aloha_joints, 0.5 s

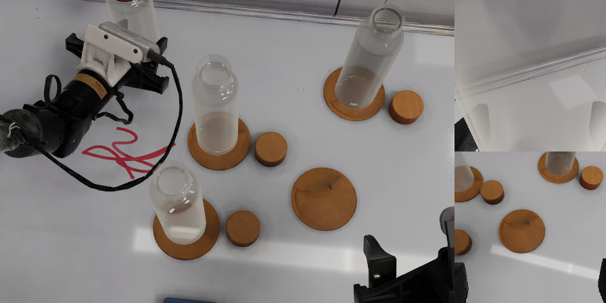R joints 52 44 -42 -31 56 45, 207 -210 279, 67 19 -72, 26 -97 -1, 82. L joints -15 130 -64 9 -44 -3, 538 140 73, 87 -35 -35, -37 -93 0, 62. Camera 68 -36 855, 35 3 -94, 9 -100 0
[-0.256, 2.263, -1.113, 0.151, -0.770, -0.051, 0.61, 0.905, 0.767, -0.729, -0.540, 0.983, 0.783, 0.81]

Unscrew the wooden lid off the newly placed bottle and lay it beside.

[-0.273, 2.177, -1.124, 0.134, -0.724, -0.049, 0.45, 0.905, 0.767, -0.729, -0.540, 0.983, 0.783, 0.82]
